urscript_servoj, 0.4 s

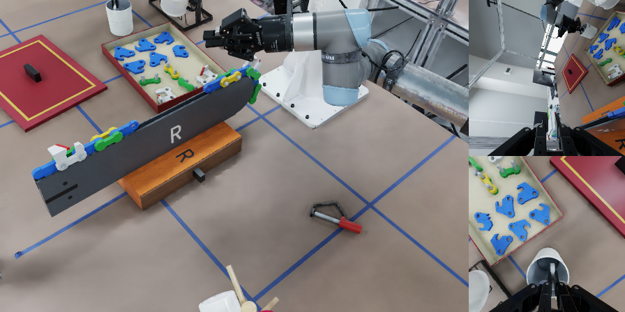R joints 48 -118 114 -53 121 2, 300 -616 103, 0 0 -100, 76 -65 0, 8. L joints -15 -116 -109 -159 -62 59, 407 -4 348, 66 -72 -22, -31 1 -95, 19. Camera 936 621 904, -47 -46 -75, -75 66 7
servoj([0.8388, -2.0509, 1.9939, -0.9272, 2.1169, 0.0416]) # right
rq_move(231) # right
servoj([-0.2695, -2.0322, -1.9058, -2.7700, -1.0747, 1.0244]) # left
rq_move(199) # left

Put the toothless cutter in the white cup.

servoj([0.8029, -2.0317, 1.9442, -0.8785, 2.0959, 0.0756]) # right
rq_move(255) # right
